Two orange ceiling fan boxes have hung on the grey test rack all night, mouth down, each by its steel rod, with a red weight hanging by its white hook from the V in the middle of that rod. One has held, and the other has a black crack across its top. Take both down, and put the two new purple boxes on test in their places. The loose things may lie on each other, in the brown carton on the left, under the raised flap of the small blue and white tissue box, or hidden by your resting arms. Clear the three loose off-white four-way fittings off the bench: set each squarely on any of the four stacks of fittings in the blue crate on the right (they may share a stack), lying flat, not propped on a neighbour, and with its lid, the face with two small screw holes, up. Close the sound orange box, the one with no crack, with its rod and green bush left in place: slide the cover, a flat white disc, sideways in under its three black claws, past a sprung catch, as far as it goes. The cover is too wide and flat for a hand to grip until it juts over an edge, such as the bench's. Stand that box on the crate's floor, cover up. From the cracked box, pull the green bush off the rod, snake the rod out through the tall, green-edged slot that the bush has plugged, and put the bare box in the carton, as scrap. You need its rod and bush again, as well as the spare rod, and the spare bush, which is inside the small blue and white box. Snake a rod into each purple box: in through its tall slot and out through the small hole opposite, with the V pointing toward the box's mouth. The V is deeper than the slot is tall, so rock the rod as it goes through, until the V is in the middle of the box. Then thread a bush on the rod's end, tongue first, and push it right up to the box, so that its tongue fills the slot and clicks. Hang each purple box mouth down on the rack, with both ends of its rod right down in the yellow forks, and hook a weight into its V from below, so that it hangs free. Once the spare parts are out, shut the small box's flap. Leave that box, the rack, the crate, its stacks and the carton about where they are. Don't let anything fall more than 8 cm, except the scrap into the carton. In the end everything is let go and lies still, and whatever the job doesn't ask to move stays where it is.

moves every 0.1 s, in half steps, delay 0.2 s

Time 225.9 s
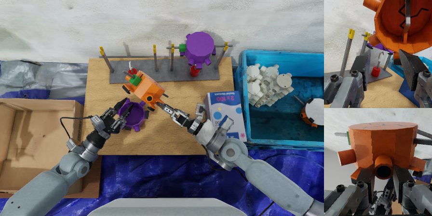C573 R495686310417489555511593535023e622671208 L472695314566486573567467433038e375659198

R516528495487496513490 L494500502
R505512492494496506490
R500508494
R498504496
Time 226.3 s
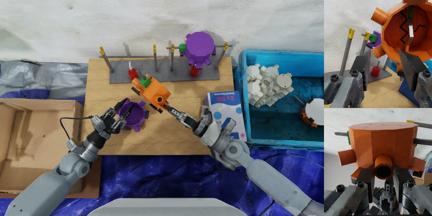C573 R500691309417483553497597525023e621672207 L472696314566486573567467433038e378662194

R500504496
R500504496
R498502496
hold
